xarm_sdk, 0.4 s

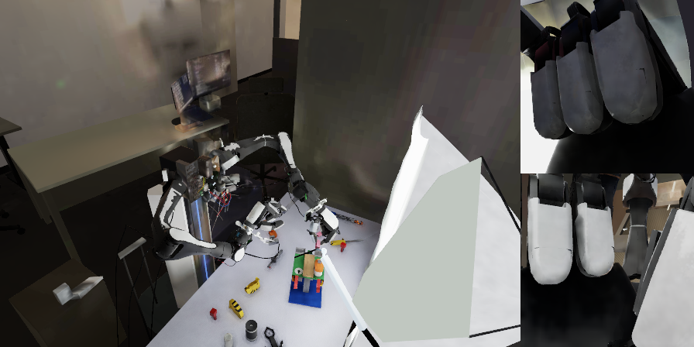R 356 45 302, 30 87 -39, 8 -43 -90, 36, tips 33 104 75, 35 43 80, 22 77 10, 38 76 -3, 52 74 -17. L 489 145 139, 11 -78 -61, 90 34 -27, 14, tips 33 -88 72, 34 -47 74, 21 -71 12, 36 -70 -1, 51 -70 -13. Camera 782 -809 1092, -45 72 -53, 85 53 0
right.set_servo_cartesian([355.8, 45.5, 301.6, -113.1, -11.3, -14.4])
right.set_gripper_position(321)
right.move_thumb(33.4, 104.4, 75.3)
right.move_index(35.3, 43.2, 80.5)
right.move_middle(22.3, 77.3, 9.7)
right.move_ring(38.3, 75.7, -3.1)
right.move_little(51.8, 74.1, -17.4)
left.set_servo_cartesian([488.7, 144.6, 139.2, -155.8, 48.0, 129.4])
left.set_gripper_position(129)
left.move_thumb(33.1, -88.5, 72.2)
left.move_index(33.6, -47.4, 73.8)
left.move_middle(21.2, -70.9, 11.7)
left.move_ring(35.5, -69.9, -0.7)
left.move_little(51.1, -69.6, -12.6)

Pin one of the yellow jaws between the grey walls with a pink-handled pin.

right.set_servo_cartesian([368.9, 18.0, 265.4, -116.6, 4.8, -20.6])
right.set_gripper_position(292)
right.move_thumb(33.4, 104.8, 75.4)
right.move_index(35.3, 42.9, 80.5)
left.set_gripper_position(0)
left.move_thumb(33.1, -88.6, 72.2)
left.move_index(33.6, -47.3, 73.8)
